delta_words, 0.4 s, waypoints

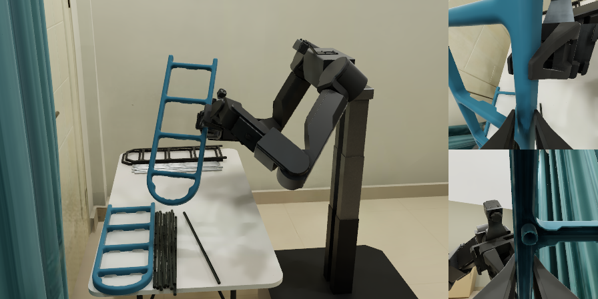R -60 498 1759, -6 -67 -74, -99 -5 13, 16. L -62 532 1711, -47 56 68, 87 41 26, 21. Camera 917, 0 34 94, 100 0 0

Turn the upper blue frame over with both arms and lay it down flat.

R right 9 up 5 near 8 tipaway 15 ccw 4 tipright 2 close 16 L right 13 down 6 tipaway 16 ccw 3 tipright 3 close 21
